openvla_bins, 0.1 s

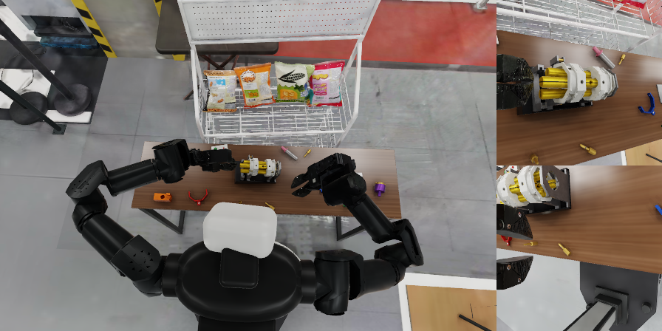R 178 96 1177, -51 41 75, 4 89 -46, 23. L -58 -3 1260, 56 11 82, -3 99 -11, 0. Camera 1327, -1 -35 -94

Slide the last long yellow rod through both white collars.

127 128 128 130 129 129 57 129 128 129 128 128 128 0
